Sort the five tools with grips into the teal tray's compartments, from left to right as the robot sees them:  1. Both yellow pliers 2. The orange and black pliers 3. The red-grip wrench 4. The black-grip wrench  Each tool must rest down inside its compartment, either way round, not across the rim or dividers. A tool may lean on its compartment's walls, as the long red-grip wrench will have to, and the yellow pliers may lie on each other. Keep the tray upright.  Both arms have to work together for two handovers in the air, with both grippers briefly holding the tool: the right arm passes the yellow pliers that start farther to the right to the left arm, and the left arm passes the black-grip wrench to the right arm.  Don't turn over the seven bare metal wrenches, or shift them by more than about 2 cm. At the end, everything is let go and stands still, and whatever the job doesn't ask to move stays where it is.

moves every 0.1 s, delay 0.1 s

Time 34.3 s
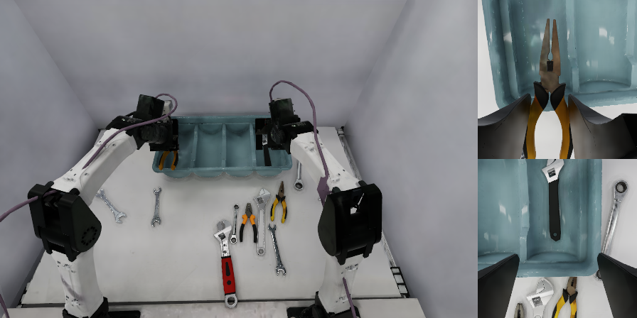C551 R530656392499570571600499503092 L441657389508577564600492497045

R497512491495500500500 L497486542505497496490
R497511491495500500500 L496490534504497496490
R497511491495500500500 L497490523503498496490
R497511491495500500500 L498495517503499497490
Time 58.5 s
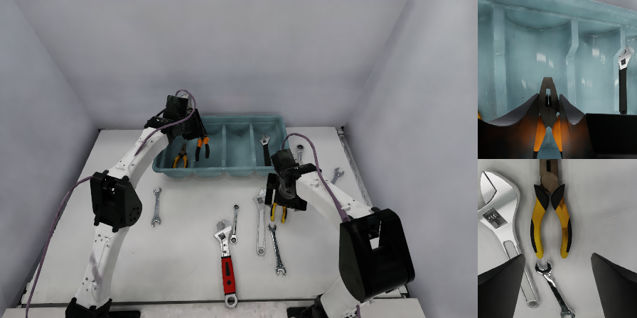C551 R537685345508594534598499480078 L465668416529563572591459499024

L504480505505501498490
R500506504 L503480505505501498490
R500513507501501499500 L503480504505501498490
R500520510501502499500 L503480504505501497490
R500522512502502499500 L503480504505501497490
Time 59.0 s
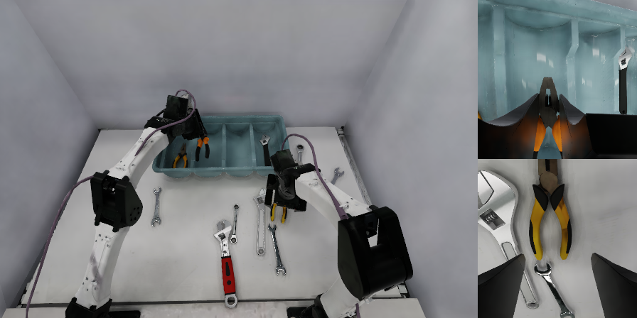C551 R537686346508594533598499480078 L465668416529563572591460499024

R501521511502503499500 L503480504505501498490
R502516509503502498500 L503480504505501498490
R503513508503502498500 L503480504505501498490
R504511507503502498500 L503480504505501497490
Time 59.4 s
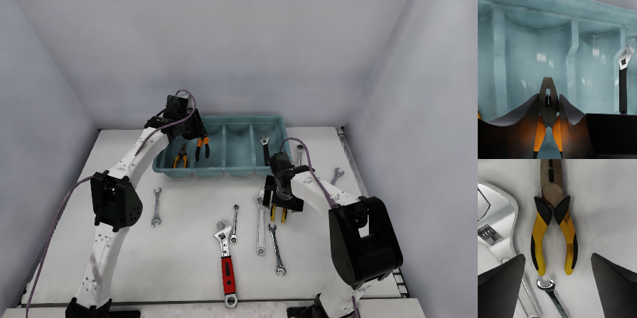C551 R536692348508594532598499479078 L465668416529563572591460499024

R504511507503502498500 L503480504505501497490
R505510505502502498500 L503481504505501498490
R505510504502502498500 L504481504505501498490
R506510504502502498500 L503480504505501498490
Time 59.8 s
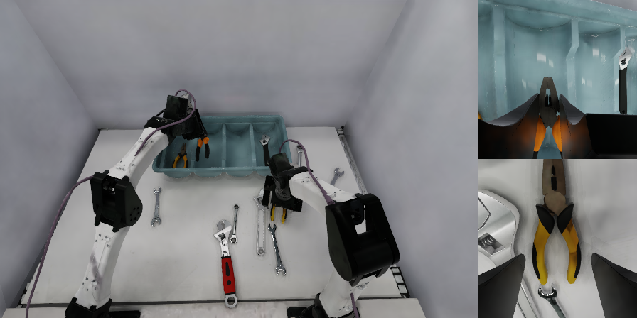C551 R536694349508594533598499478078 L465668416529563572591460499024

R505510504502501498500 L503481504505501497490
R505509503502501498500 L503481504505501498490
R505506503502501498500 L503481504505501498490
R505504502502501498500 L503481504505501498490
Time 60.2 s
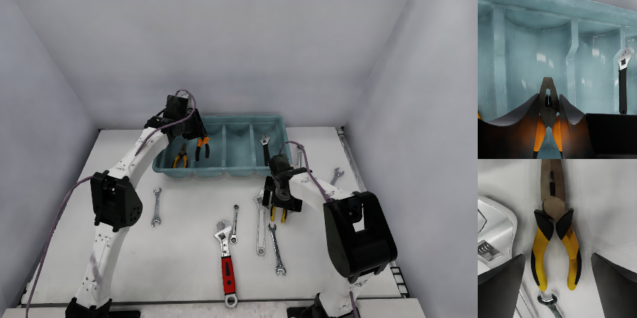C551 R536696350508594533597499478078 L465668416529563572591459499024

R504503502 L503481504505501498490
R504503501 L503481504505501498490
R504503501 L503481504505501498490
R504503501 L503482504505501498490
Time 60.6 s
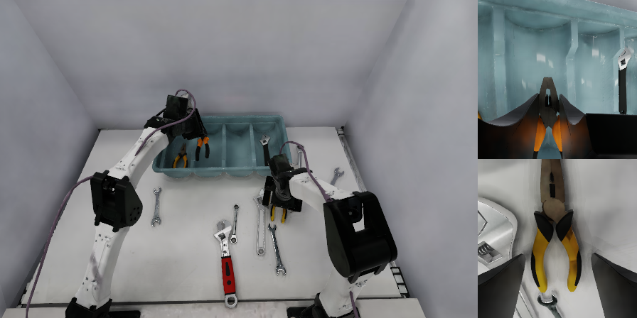C551 R537696350508594534597499477078 L465667416529562573591459499024

R504504501 L503485503504501498490
R504504501 L503488502503501498490
R504504501 L503489502503501498490
R504503500 L503489502503501498490
R504503500 L503490502503501498490
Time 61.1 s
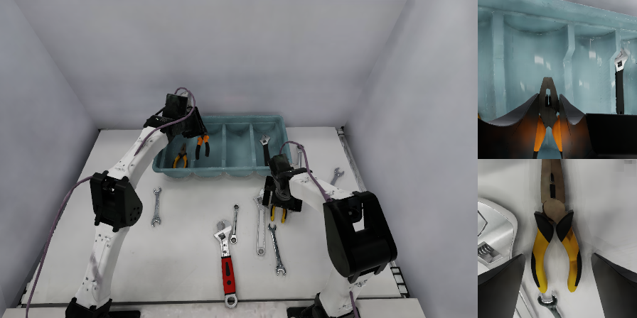C551 R537696350508594534597499477078 L465666416529561573591459498024

R504503500 L503490502503501498490
R504502501 L503490502503501498490
R504502501 L503490502503501498490
R504502500 L503490502503501498490
R504502500 L502490501503501498490
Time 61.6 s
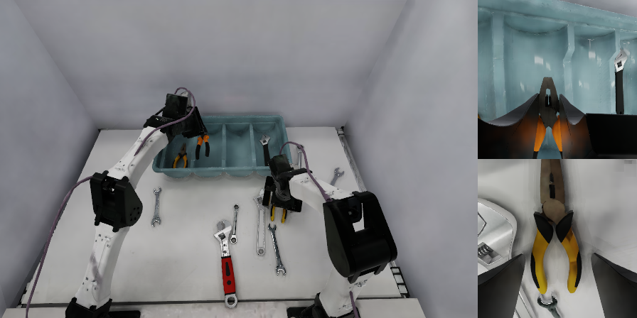C551 R537697350508594534597499477078 L465665416529561574591459498024

R504502500 L502492500
R504502500 L501494499
R504502500 L500495498
R504502500 L500494497
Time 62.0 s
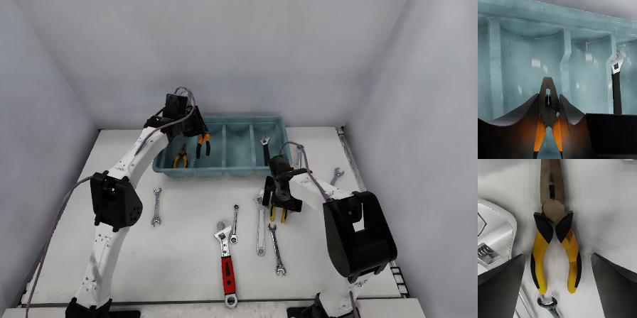C551 R537697350508594534597499477078 L466665417530559575591458496024

R504502500 L500494497
R503502499 L499494497
R503502499 L500494497
R503502499 L499494497
R503502499 L499494497
R503502499 L499494497
R503502499 L499494497
R503502498 L502501498501500502490
R503502498 L504507499502500504490
R503502498 L508521501504500508490
